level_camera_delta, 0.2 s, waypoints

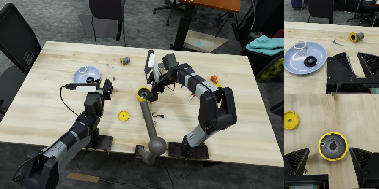R 40 727 455, -64 76 10, 17 1 99, 92. L -195 687 484, 0 13 99, 100 -2 0, 26. Camera 846, 2 87 50, 100 -2 0

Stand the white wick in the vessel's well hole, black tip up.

R501485508503500501501 L500497526496482494499
